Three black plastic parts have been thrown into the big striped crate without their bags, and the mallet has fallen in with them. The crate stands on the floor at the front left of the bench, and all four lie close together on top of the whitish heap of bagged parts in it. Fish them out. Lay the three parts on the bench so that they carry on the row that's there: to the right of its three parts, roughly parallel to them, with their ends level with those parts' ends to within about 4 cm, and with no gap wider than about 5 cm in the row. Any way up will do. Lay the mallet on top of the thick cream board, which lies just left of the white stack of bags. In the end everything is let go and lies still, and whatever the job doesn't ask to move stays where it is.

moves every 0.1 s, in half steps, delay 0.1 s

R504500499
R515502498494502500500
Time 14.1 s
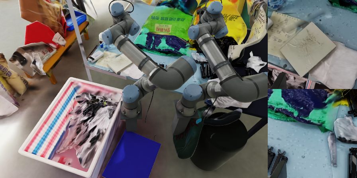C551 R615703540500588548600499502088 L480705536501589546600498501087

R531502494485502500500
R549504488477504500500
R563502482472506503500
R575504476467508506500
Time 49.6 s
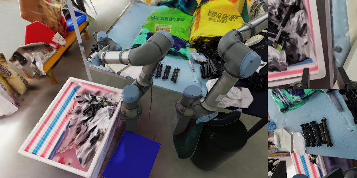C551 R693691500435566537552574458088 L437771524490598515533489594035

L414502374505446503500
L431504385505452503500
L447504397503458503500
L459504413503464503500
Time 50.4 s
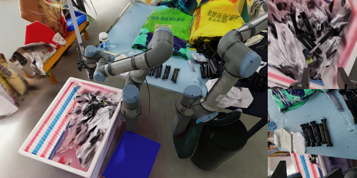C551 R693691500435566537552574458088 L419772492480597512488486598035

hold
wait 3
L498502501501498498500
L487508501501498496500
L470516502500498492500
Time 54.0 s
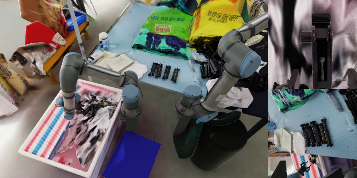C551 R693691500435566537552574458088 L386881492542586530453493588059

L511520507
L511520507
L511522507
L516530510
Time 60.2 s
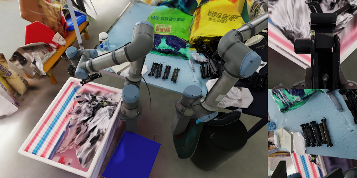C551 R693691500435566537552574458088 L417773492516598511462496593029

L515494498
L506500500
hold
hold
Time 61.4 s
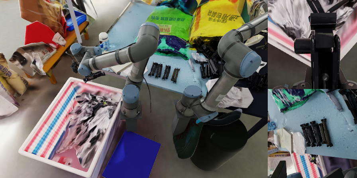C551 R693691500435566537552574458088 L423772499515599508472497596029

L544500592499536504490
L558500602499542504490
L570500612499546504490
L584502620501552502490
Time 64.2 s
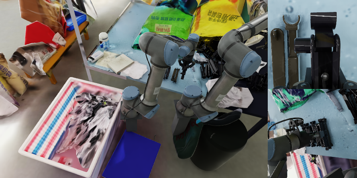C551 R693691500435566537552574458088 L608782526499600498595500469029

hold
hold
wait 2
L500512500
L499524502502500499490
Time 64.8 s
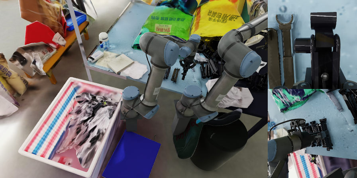C551 R693691500435566537552574458088 L609782526499600498595500467029

L499534502505500497490
L498534501
L498528499
L498530499
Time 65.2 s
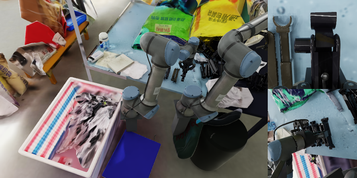C551 R693691500435566537552574458088 L609787526500600501595500467029

L500530500
L500536500
L500534500
L500536500
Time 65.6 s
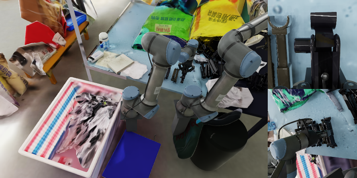C551 R693691500435566537552574458088 L609793526500600501595500467029

L500524500
L500518500
L500512500
L500510500502500501517
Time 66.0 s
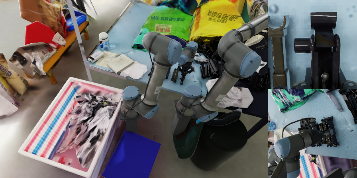C551 R693691500435566537552574458088 L609797526500600501595500467029

L500504500502500501517
L500502500500500500517
L502500499500500500512
hold
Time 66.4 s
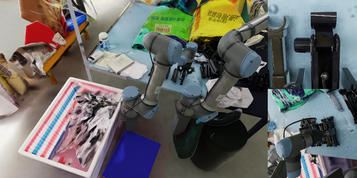C551 R693691500435566537552574458088 L609798526500600501595500467045

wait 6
L500488500
L500476500
L498466499
L500464500
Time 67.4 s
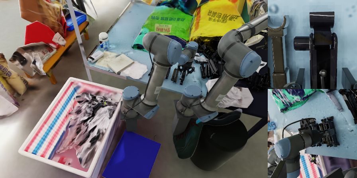C551 R693691500435566537552574458088 L609796526500600501595501467046

L500464500
L500464500
L498464499
L500464500
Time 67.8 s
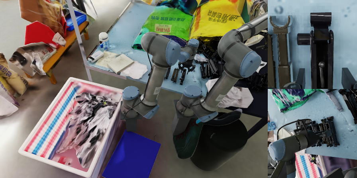C551 R693691500435566537552574458088 L609789526500600501595501467046

L500476500
L500490500
hold
hold
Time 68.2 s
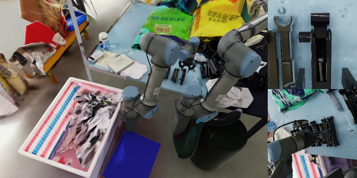C551 R693691500435566537552574458088 L609786526500600501595500467046

hold
L495498503
L481496516
L462492533499500498500
L439490552
L419488565499498498500
L395486576499496498500
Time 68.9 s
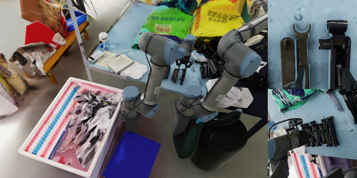C551 R693691500435566537552574458088 L602785532501600501595499467046

L372482584
L353480585499496496500
L335480584
L318480578499496496500
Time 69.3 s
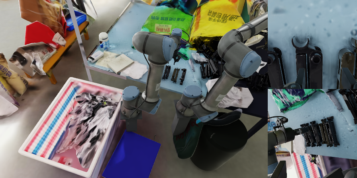C551 R693691500435566537552574458088 L575781549503600501595497470046

L303478570501496496500
L289478556502496494500
L279478539503496495500
L273480520503496495500
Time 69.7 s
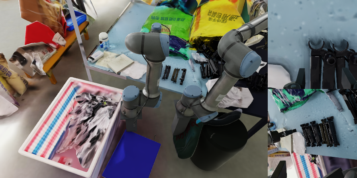C551 R693691500435566537552574458088 L543778559505600501596495472046

L272480502505494495500
L273482481507494496500
L276484463507494496500
L283486444509496498500
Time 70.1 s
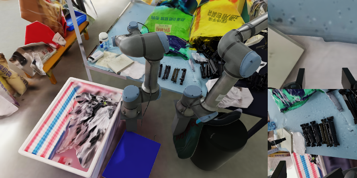C551 R693691500435566537552574458088 L496774558508599506597493475046

L294488427509496498500
L309488410508496500500
L324490399508494500500
L341492391510494503500
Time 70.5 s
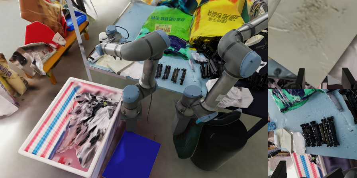C551 R693691500435566537552574458088 L461772543508599511597494478046

L359494386509494504500
L376496382509496506500
L393498383507496506500
L409498385507496506500
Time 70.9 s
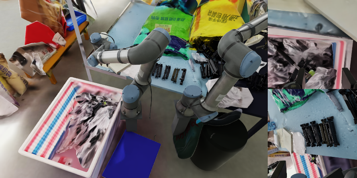C551 R693691500435566537552574458088 L437771523505598517598499481046

L422500390507496506500
L436500398507496506500
L448502408505496505500
L459500419503496505500
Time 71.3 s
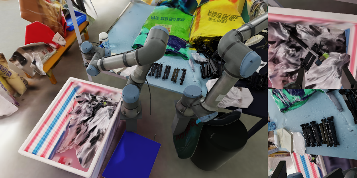C551 R693691500435566537552574458088 L424771504500598521599503483046

L469502430503498505500
L478502444503498505500
L486502459
L492500475
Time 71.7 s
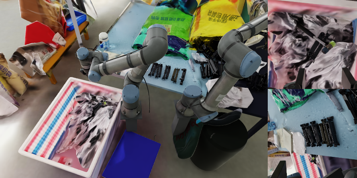C551 R693691500435566537552574458088 L420771493497598522599506485046

L497500489
hold
hold
hold
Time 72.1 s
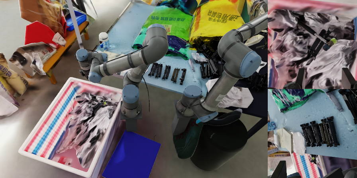C551 R693691500435566537552574458088 L419772492497597522599506485046

hold
L498504501
L485516500500504500500
L469534500501508498500
L455554498502514494500
L443572497504518493500
L435592497504522491500
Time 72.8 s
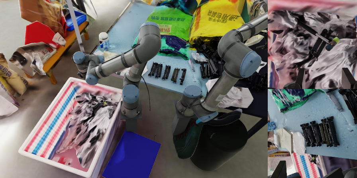C551 R693691500435566537552574458088 L412780491501597523597504478046

L433614497506526491500
L435634495507526489500
L444652493509528490500
L455666492511528490500
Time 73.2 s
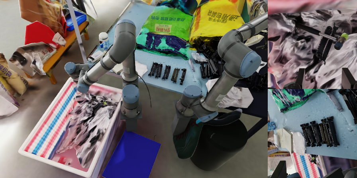C551 R693691500435566537552574458088 L401803491512596526593499462046

L471674492513528491500
L487678493513528491500
L502676494513526491500
L516670496512524493500
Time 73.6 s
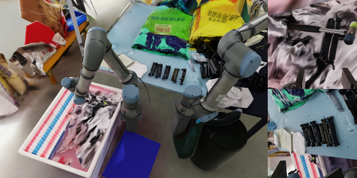C551 R693691500435566537552574458088 L398831489521593530586498448046

L526656496512520493500
L533636499512518495500
L533612499509516496500
L529584499507512498500
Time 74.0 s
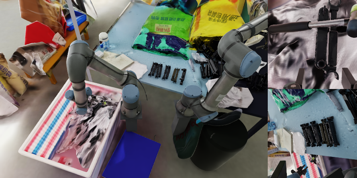C551 R693691500435566537552574458088 L403860489529589534577499437046

L518552501504508499500
L508522500
L500506500
hold
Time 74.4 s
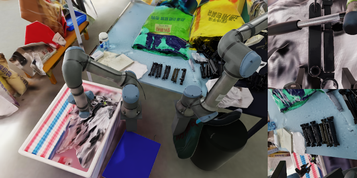C551 R693691500435566537552574458088 L406866489531588535575500434046

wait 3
L499500502499496498500
L501502504495492497500
L502502507491486496500
L504502509489482495500
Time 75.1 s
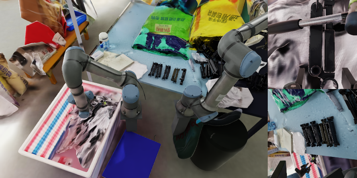C551 R693691500435566537552574458088 L405867489531589535577498436046

L503502511487478494500
L503502513485476494500
L504504516483474493500
L506504518484470492500
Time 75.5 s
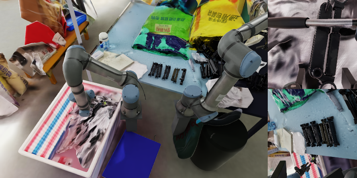C551 R693691500435566537552574458088 L406867492529591531586489450046

L505504520482466491500
L505504520479462492500
L505504522479460494500
L505504522479458494500
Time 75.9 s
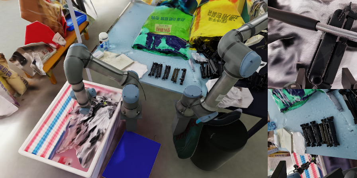C551 R693691500435566537552574458088 L406868495527592527593481469046

L506502524479458494500
L506502524479456494500
L505502526480456497500
L505502526482454497500
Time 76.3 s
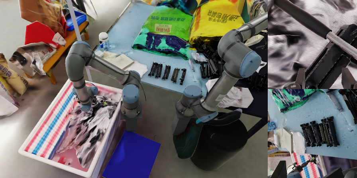C551 R693691500435566537552574458088 L407868500523595521597476502046

L507500527482454497500
L506500524482454497500
L506500524484456500500
L504500524485456500500
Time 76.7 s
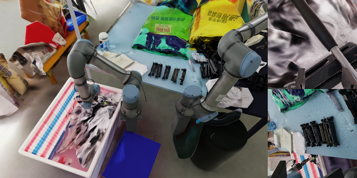C551 R693691500435566537552574458088 L408868504520597517593476528046

L506500524487458501500
L506500522487460501500
L506498522489462501500
L507498520489464501500
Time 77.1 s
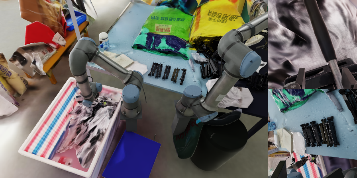C551 R693691500435566537552574458088 L409868508515598514582480553046

L507498519492468500500
L506498518493472502500
L502498515495476503500
L501498513495482503500
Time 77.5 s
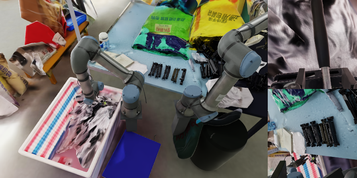C551 R693691500435566537552574458088 L410868511512599512570483569046

L504500507498486501500
L503500505498492499500
hold
hold
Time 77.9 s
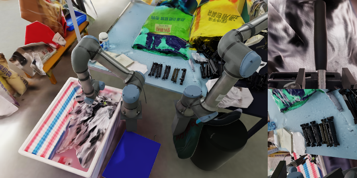C551 R693691500435566537552574458088 L410868513511599511564485575046

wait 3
L499512502
L501524502
L503534503
L506534502
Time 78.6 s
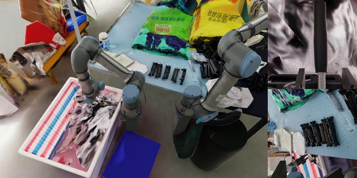C551 R693691500435566537552574458088 L410871513510599511564485575046

L504532501
L504532501
L505534503
L505536503
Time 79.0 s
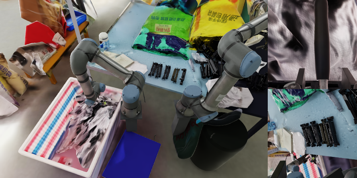C551 R693691500435566537552574458088 L410876513510599511564485575046

L505534503
L503528503
L503522503
L503518503
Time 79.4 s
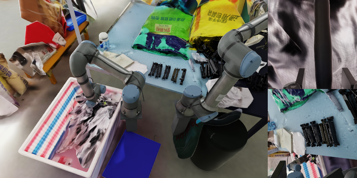C551 R693691500435566537552574458088 L411882514510599511564485575046

L504510501500500500460
L502506501500500500460
L502502499500500500460
L502502499500500500471
